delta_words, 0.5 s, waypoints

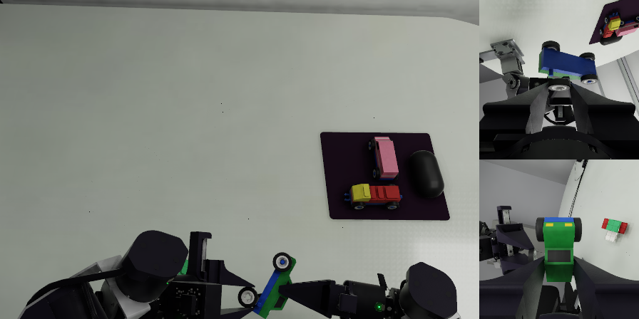R 75 676 133, -98 9 19, 13 96 23, 31. L 14 636 115, 80 59 12, 4 -25 97, 27. Camera 885, 1 89 46, 100 -1 0

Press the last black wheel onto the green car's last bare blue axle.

R right 0 tipaway 0 close 14 L right 13 down 6 near 8 tipleft 1 close 13
